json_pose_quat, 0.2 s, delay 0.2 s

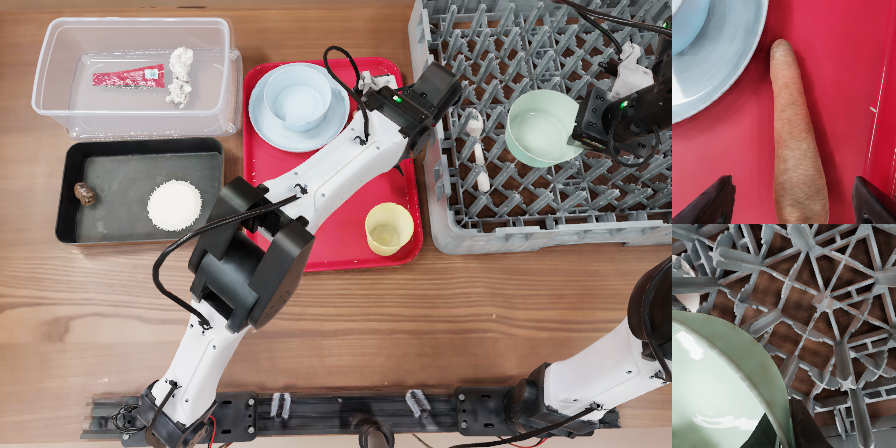R 387 -340 151, 23 14 -96, -32 -92 -21, 4. L 433 -45 71, 44 10 -89, 20 -98 -1, 57. Camera 63 31 783, 30 -1 -95, -2 -100 0
{"right": {"position": [0.387, -0.340, 0.151], "rotation": [0.089, -0.976, 0.173, -0.101], "gripper": 0.004}, "left": {"position": [0.433, -0.045, 0.071], "rotation": [0.029, -0.967, -0.097, -0.233], "gripper": 0.057}}

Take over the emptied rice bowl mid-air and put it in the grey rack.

{"right": {"position": [0.390, -0.338, 0.132], "rotation": [0.101, -0.971, 0.190, -0.100], "gripper": 0.000}, "left": {"position": [0.435, -0.045, 0.072], "rotation": [0.038, -0.962, -0.111, -0.247], "gripper": 0.058}}
